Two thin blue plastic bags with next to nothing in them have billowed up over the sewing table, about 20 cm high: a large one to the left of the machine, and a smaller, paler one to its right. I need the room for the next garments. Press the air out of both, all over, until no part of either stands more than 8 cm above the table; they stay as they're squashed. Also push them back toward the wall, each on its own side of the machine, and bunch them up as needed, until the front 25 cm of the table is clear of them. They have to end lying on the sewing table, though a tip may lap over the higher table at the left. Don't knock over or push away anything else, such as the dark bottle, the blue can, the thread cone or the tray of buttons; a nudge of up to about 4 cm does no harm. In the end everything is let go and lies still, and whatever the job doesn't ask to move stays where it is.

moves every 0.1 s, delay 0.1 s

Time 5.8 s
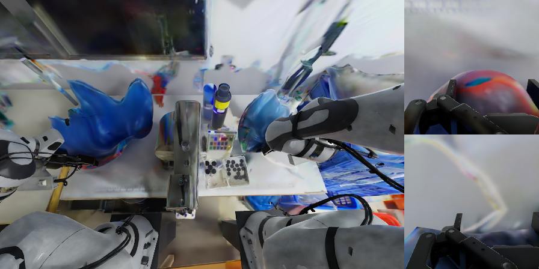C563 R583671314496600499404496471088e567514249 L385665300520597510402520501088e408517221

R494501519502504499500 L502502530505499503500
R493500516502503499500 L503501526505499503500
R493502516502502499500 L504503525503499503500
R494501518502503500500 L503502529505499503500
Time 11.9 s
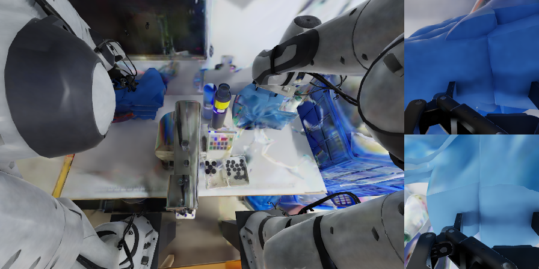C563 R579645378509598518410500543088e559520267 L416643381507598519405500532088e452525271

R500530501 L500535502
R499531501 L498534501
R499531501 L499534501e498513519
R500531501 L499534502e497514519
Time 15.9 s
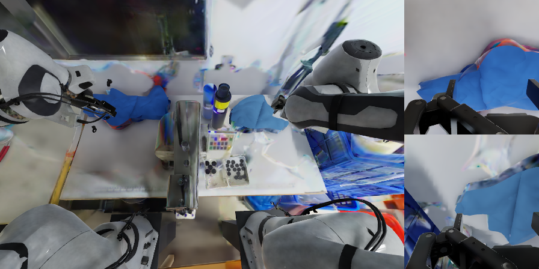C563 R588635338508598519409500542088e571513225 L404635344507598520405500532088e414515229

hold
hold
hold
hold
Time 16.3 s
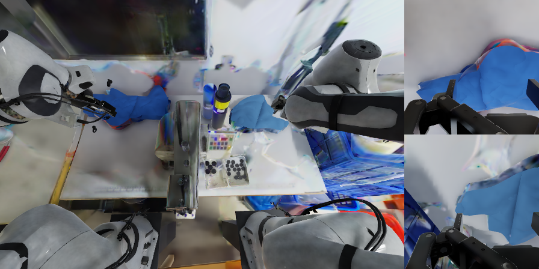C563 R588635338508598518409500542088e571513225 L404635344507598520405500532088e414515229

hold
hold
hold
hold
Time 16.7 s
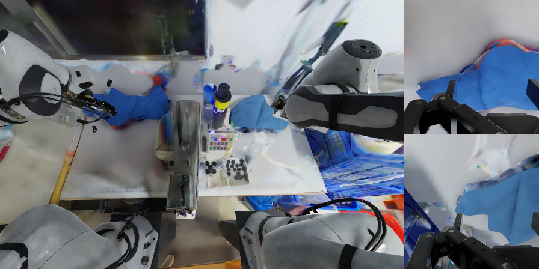C563 R588635338508598518409500542088e571513225 L404635344507598520405500532088e414515229

hold
hold
hold
hold
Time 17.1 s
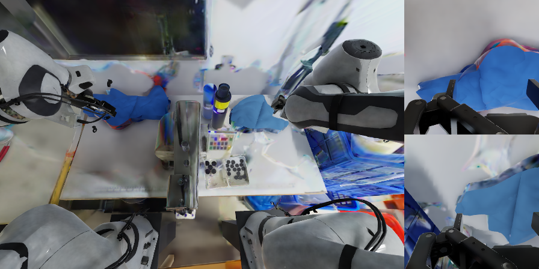C563 R588635338508598518409500542088e571513225 L404635344507598520405500532088e414515229

done
